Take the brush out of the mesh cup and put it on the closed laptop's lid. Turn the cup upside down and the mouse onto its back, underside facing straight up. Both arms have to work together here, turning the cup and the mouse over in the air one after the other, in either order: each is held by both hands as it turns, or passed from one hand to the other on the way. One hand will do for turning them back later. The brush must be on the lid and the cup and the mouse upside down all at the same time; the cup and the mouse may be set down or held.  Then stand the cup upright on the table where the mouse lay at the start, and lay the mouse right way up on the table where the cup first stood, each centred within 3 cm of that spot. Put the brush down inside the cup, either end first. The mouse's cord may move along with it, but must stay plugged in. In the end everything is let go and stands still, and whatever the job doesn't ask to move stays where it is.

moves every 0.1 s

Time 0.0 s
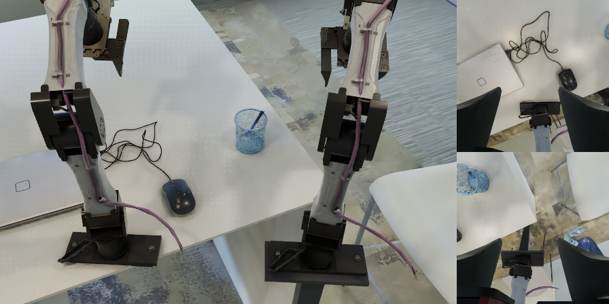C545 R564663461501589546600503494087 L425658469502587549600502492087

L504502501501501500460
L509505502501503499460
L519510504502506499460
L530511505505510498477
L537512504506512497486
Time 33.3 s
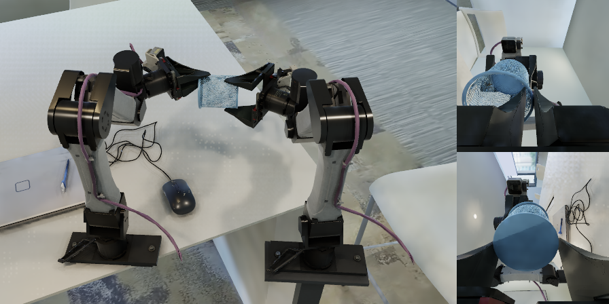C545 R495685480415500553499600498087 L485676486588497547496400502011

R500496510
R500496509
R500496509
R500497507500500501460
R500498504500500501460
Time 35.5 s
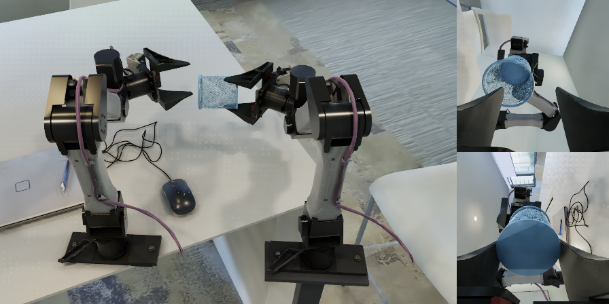C545 R495686482415502553499600495080 L473678487586505551498401514078

R502503493508495483490 L493506475504507521508
R504498492514493479490 L496506475508507525500
R505497492517491477490 L495507478513508527500
R506499492519490476490 L493511483514507528500
R506502493519489475490 L493516486511506529500
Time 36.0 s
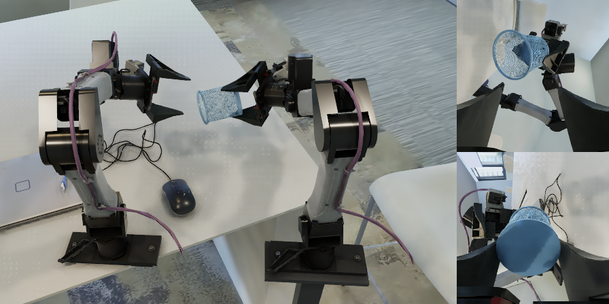C545 R497692479415528545528596494080 L470683474583539539528409530086

R506503495520490475490 L493518487508506529500
R506503497520490474490 L493519487506506529500
R506504497519490474490 L493520486504506529500
R505504497518490474490 L492520485501505529500
R505505497516490474490 L492520485499504529500
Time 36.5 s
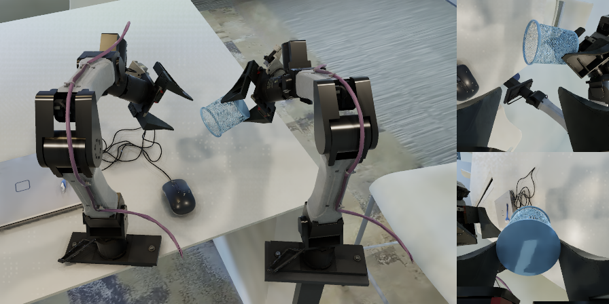C545 R500696477423550540558581510080 L468688465568567531559425532086

R506506497515491474490 L491520485498504529500
R507506498514491474490 L490521484497503529500
R508508497513492474490 L489521484496503529500
R508508498512492474490 L488520484496502528500
R509508497511492474490 L487519485495502528500
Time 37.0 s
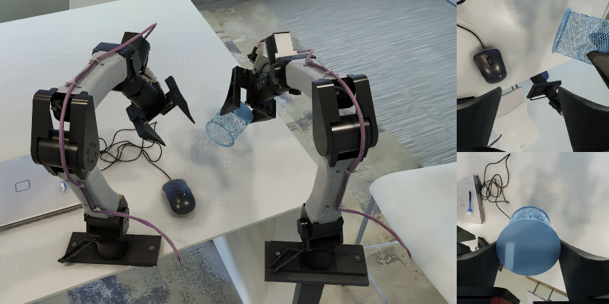C545 R502701475438569538578556527080 L466694456543588520582453533086

R509508497510492474490 L487520485494500528500
R510509498510493473490 L488520486493500528500
R510510498509494473490 L488523486492499529500
R511511498508494473490 L488523485492499529500
R512513498507495474490 L488527489494498525500
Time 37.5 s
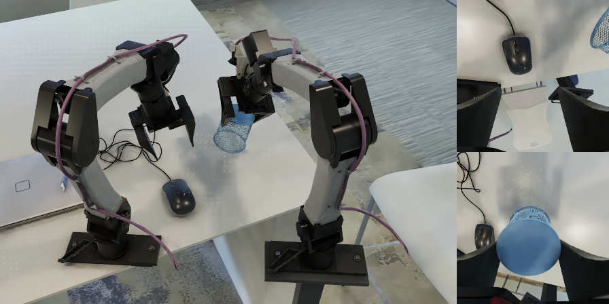C545 R504703473456580540587528540080 L464699448515599508593483532086

R513516498507495474490 L489529493496498521500
R512522498504497479490 L490535495497498515500
R511526498502498484490 L492538495497498511500
R511528497500500489490 L492536494496498508500
R509531494498500492490 L493529494496499506500
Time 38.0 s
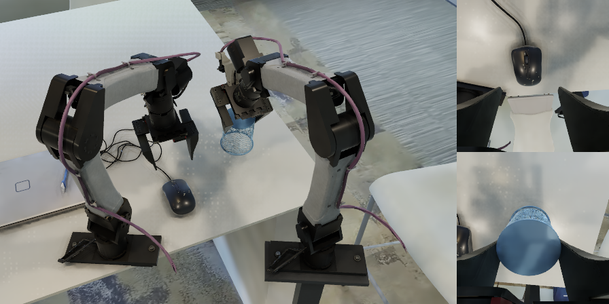C545 R506707475471584546589505546080 L463709447500600507594497533086

R508532491496500494490 L494523493497500505500
R506529491496500496490 L495519493497500505500
R505526490496500496490 L495518493497500505500
R505525490496500497490 L496515494497500504500
R505524490496500497490 L495513494496500504500
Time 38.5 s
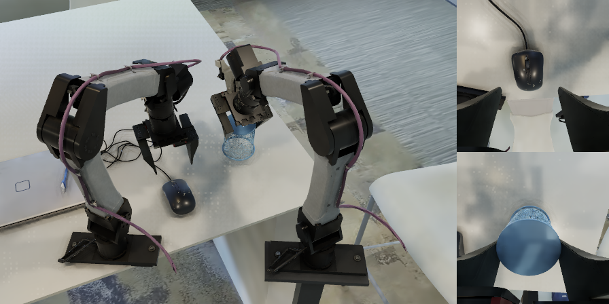C545 R507712476473584547589503546080 L463712447499600507594498534086

R505525489495500497490 L495512494496501504500
R505523489495500497490 L496512494497501504500
R505521490495500497490 L496511494497500504500
R505519490496500497490 L496511494497500504500
R504517490496500497490 L496509494497500504500
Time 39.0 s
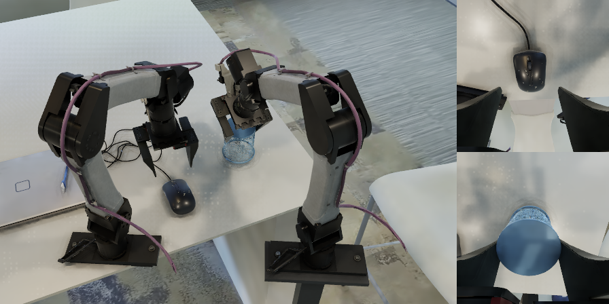C545 R507715475473584547589503546080 L462714446497600505594501534086

R505516489496500497490 L498506497
R505516489496500497490 L499503499
R505516489496500497490
R503512492496500498490
R502506496
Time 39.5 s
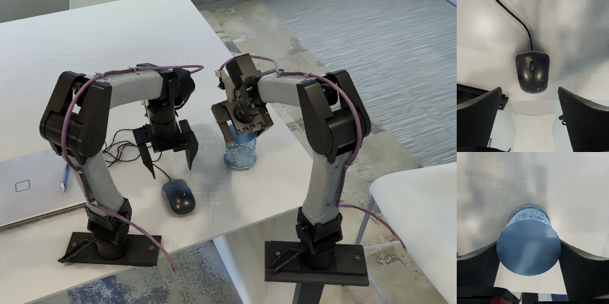C545 R508718473475586545589502546080 L462715446495600504594503534086

R501503498
R501501498
R501501498
R501501498
hold
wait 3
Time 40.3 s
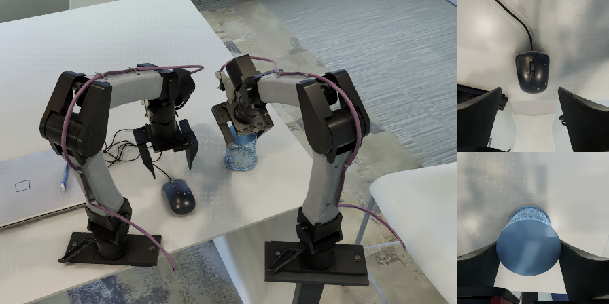C545 R508719473476587544589502546080 L462715446495600504594503534086

hold
R500497501500500500514 L501505499
R499495501500500500507 L502510499500499499500
R499495502501500500506 L502520498500497500500
R498494504 L502527498499496500500
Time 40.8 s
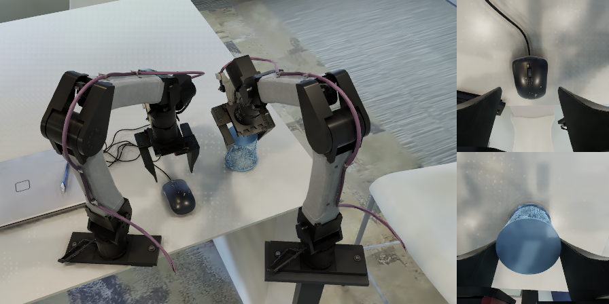C545 R508719472476587542589502546086 L462719446496600506594502534086

R498492504 L501530497498497500500
R499490502 L500530497
R501485499 L500522497
R502480497503500501500 L499515497
R503470495504500502500 L500506498
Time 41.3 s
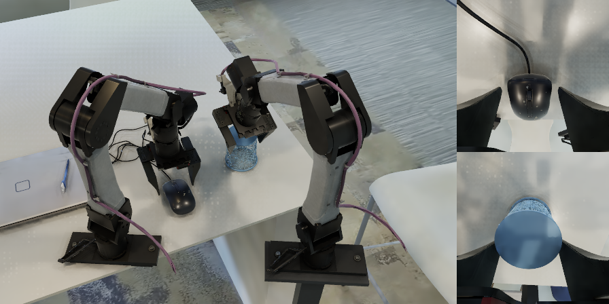C545 R510719470478589540589502546086 L463730445495600504593503537086

R504462493506500503500 L501502499
R504455494507499503500
R503450496508499502500
R503450501512496501500
R503451504515494500500
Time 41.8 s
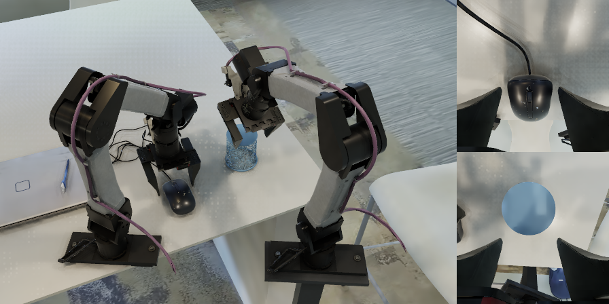C545 R513708463478589540589501546086 L462731445495600504593503537086

R504457505518492497500 L501500499500500500460
R505462507520490495500 L501500500500500500460
R507466508521489493500 L500500500500500500460
R509471508521489492500 L500500500500499500460
R511477504519489490500 L500500500500500500460
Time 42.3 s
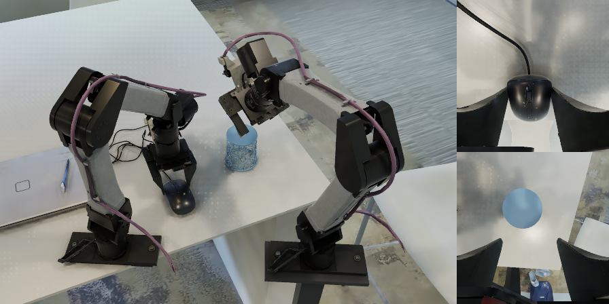C545 R516696464476579557581484556086 L463731445495600504593503537063

R512479503518489490500 L500500500500500500460
R512478503519489490500 L500493500
R512477504519489490500 L500486500
R511478503518489490500 L501472502
R510479503517490490500 L504457507503500498490
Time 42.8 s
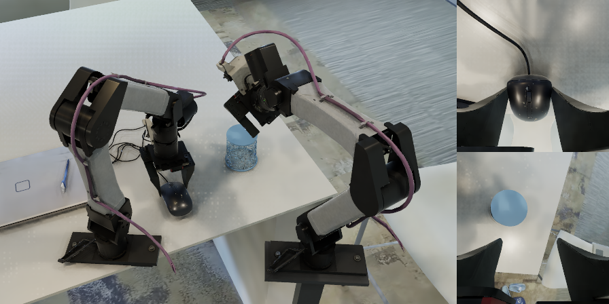C545 R520689465475568569570464561086 L461728442492600499593508537063

R508483502514492492500 L507457513506500496490
R507482502515492492500 L508455516509499493490
R508481502516491492500 L507454514509498492490
R506483502513493493500 L507462512508498493490
R504483502513492493500 L508465519512496489490
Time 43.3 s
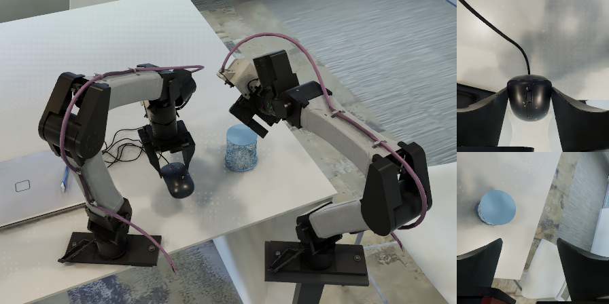C545 R522684466473559576561449561086 L463715445496600505593502537063

R502483503515491492500 L508467522514494485490
R498483501517490491500 L510464525516492481490
R493482501518489491500 L513462528519492479490
R490484501518490490500 L513462526518492478490
R490486501517490489500 L512463524517492478490
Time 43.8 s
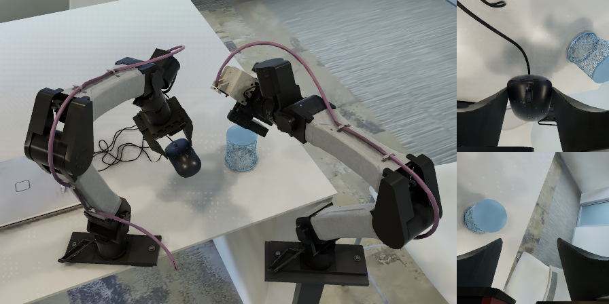C545 R519679467466544583546431556086 L466705456516594529585472544063

R490487501517491489500 L511466521516493478490
R490486502518491490500 L510469518515493479490
R489485501518491490500 L510470516514493479490
R489486500518491490500 L510469517514493479490
R488485500518491490500 L509468517514493478490
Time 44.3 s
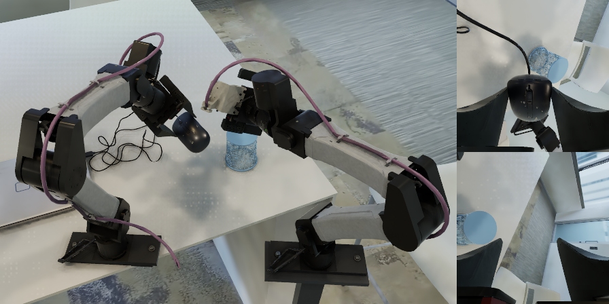C545 R512675468458529586531416544086 L470695466534578553569442542063

R488486500517491489500 L509468517514493478490
R488486500517491489500 L509468516514493479490
R487486500518491490500 L509468515514493479490
R486487499518490490500 L507468515514493479490
R485488499517489489500 L506468516513493478490
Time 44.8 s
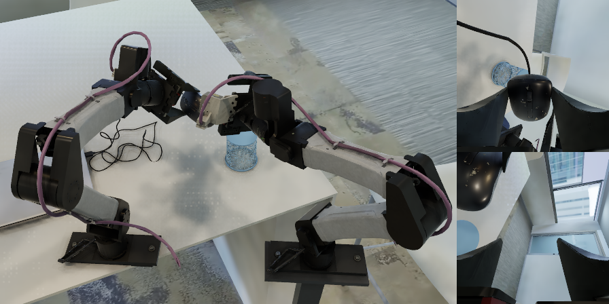C545 R507670469451515586517405527086 L474685476544552573547417531063

R483488498517488489500 L506468516513493479490
R481488498517487489500 L506469516513493479490
R482490498515488490500 L505470515513493480490
R484492498513490491500 L504474513511493482490
R487493497510492493500 L502481511507494486490
